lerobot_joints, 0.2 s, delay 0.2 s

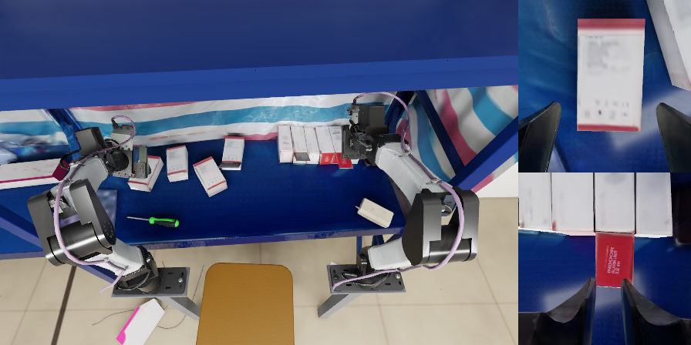R joints 3 79 56 -23 2 1, 361 -293 139, 70 1 -72, 2 -100 1, 23. L joints 23 83 49 -17 22 25, 343 402 92, 69 -11 -72, -16 -99 -1, 87. Camera -194 -6 848, 56 0 -83, -1 -100 -1
{"right_j1.pos": 3.2, "right_j2.pos": 78.6, "right_j3.pos": 56.0, "right_j4.pos": -23.3, "right_j5.pos": 1.7, "right_j6.pos": 1.5, "right_grip.pos": 27, "left_j1.pos": 23.0, "left_j2.pos": 83.1, "left_j3.pos": 49.5, "left_j4.pos": -17.0, "left_j5.pos": 21.5, "left_j6.pos": 24.7, "left_grip.pos": 100}

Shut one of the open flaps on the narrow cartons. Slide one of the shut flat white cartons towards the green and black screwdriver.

{"right_j1.pos": 4.7, "right_j2.pos": 81.4, "right_j3.pos": 55.5, "right_j4.pos": -19.8, "right_j5.pos": 3.5, "right_j6.pos": 3.2, "right_grip.pos": 20, "left_j1.pos": 23.8, "left_j2.pos": 84.4, "left_j3.pos": 49.5, "left_j4.pos": -15.8, "left_j5.pos": 23.7, "left_j6.pos": 25.7, "left_grip.pos": 100}
